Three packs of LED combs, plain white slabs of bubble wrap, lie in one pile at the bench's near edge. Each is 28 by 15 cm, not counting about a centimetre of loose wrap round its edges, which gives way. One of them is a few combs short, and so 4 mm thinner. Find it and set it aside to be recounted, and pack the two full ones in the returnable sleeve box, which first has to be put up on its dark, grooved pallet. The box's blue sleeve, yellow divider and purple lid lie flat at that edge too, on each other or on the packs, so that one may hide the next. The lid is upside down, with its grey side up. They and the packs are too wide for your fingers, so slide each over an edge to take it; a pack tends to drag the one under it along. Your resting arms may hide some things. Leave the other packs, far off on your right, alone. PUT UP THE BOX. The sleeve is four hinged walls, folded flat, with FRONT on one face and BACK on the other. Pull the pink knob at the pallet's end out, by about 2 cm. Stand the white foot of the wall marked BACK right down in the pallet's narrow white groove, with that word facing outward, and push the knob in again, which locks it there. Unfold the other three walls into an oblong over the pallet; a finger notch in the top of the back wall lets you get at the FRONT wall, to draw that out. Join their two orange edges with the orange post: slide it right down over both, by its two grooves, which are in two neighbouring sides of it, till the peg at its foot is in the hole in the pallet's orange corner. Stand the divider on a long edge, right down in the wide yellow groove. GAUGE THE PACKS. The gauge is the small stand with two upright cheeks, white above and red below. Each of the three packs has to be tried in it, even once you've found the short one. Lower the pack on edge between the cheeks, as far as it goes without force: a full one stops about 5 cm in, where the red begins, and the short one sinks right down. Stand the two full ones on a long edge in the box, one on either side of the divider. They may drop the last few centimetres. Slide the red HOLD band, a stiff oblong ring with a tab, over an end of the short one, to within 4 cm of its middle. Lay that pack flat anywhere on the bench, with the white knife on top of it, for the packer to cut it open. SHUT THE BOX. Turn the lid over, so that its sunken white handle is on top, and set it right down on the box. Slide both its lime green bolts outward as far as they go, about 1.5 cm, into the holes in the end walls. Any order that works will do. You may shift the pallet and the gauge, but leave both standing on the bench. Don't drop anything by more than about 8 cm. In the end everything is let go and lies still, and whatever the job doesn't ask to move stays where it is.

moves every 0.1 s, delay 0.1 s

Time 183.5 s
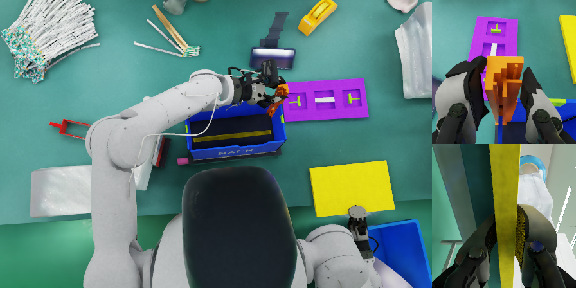C581 R620817248489500599499400500015e580755173 L550753332593534511513497401029e445682282

L501513499
L501515499500499500490
L501511499
L500509499
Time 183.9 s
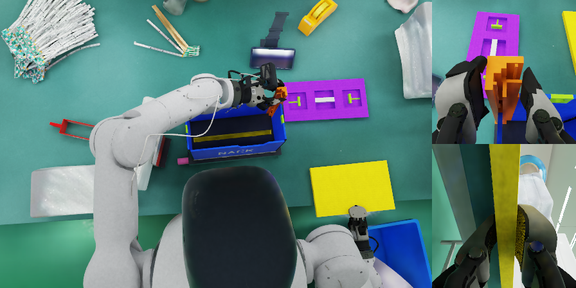C581 R620817248489500599499400500015e580755173 L550757332593534512514497401029e446685283

L500508499
L501507499
L501506499
L501506500e508500499
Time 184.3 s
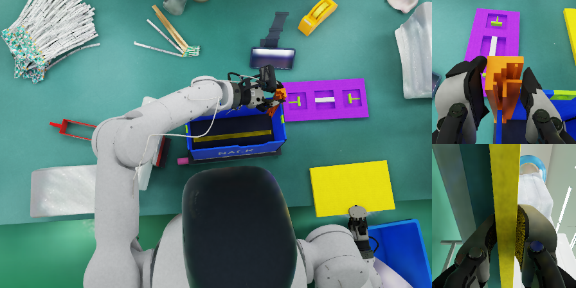C581 R620817248489500599499400500015e579755173 L550761332593534512514497401029e447687283

L500507500e509500499
L500505499
hold
hold
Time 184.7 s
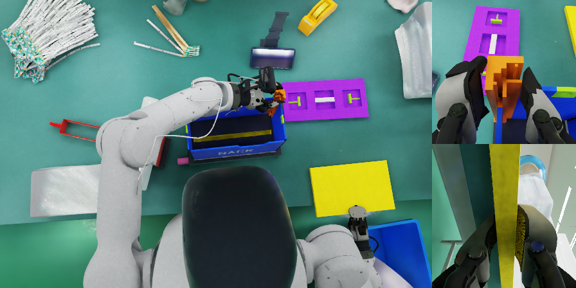C581 R620817248489500599499400500015e579755173 L550763332593534512514497401029e448687283

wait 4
L500500500
L500502500
L500502500500500500508
hold
L500501499500500500514
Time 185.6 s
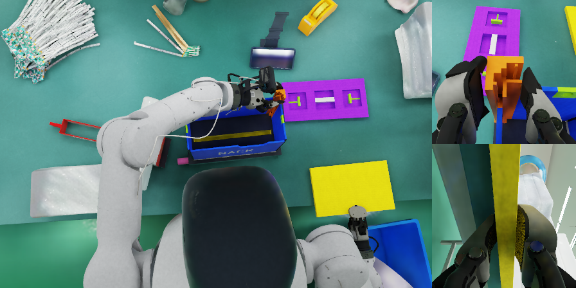C581 R620817248489500599499400500015e579755173 L550763332593534512514497401030e449687283

L500501499500500500513
L500501499500500500509
hold
hold
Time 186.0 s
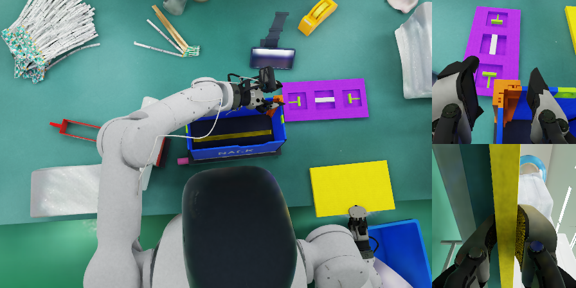C581 R620817248489500599499400500015e579755172 L550763332593533512514498401042e448686283

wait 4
R504487500500500501490 L497480500499499501500
R507473501499500503490 L494460500499499502500
R508465500497499505490 L485466501498496504506
R505464499496498507490 L476487499496494506506
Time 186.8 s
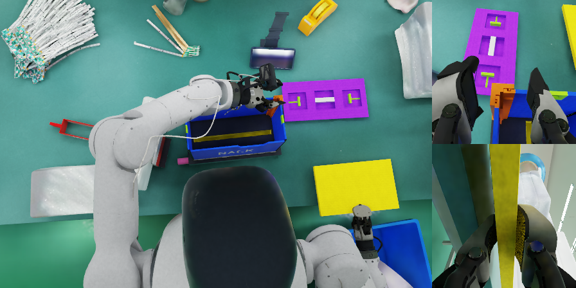C581 R622810249489501599503400501015e579751169 L548755331592536513516496401043e446680282

R505464499496498508490 L471500496494493507500
R503476499498499505490 L480498500497495504500
R505477503498500505490 L480499498497496505505
R509472508496502508490 L473502497495494507505
